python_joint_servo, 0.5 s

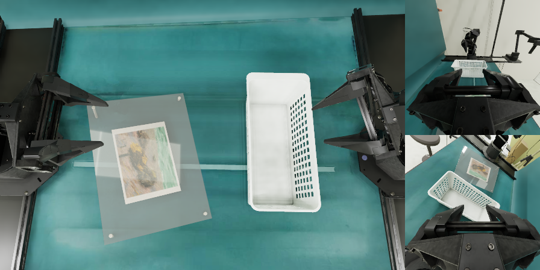R joints -18 -51 58 33 38 -73, 16 -208 211, -9 78 -62, 83 40 38, 56. L joints 0 -55 70 1 -14 -4, -5 183 283, -2 -100 -1, -100 2 5, 56. Camera -137 11 692, 27 1 -96, 0 -100 -1
right.servo_j([-0.321, -0.894, 1.020, 0.580, 0.669, -1.275])
right.gripper.move(0.056)
left.servo_j([-0.002, -0.962, 1.229, 0.013, -0.251, -0.063])
left.gripper.move(0.056)

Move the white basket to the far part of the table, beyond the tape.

right.servo_j([-0.523, -0.581, 0.856, 0.669, 1.095, -1.872])
